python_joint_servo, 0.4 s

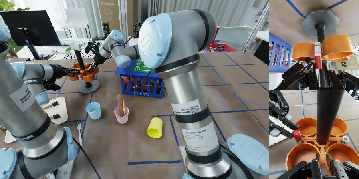R joints 116 -51 81 -150 -58 -46, 599 234 150, 11 66 -75, 99 -17 1, 22. L joints -62 -96 -144 11 45 222, 537 294 188, 74 -42 -53, 51 86 3, 16. Camera -144 -25 651, 73 -3 -68, -6 -100 -2
right.servo_j([2.033, -0.884, 1.420, -2.625, -1.008, -0.812])
right.gripper.move(0.022)
left.servo_j([-1.077, -1.673, -2.514, 0.183, 0.778, 3.873])
left.gripper.move(0.016)

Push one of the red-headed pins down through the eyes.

right.gripper.move(0.000)
left.servo_j([-1.078, -1.674, -2.513, 0.178, 0.777, 3.873])
left.gripper.move(0.032)
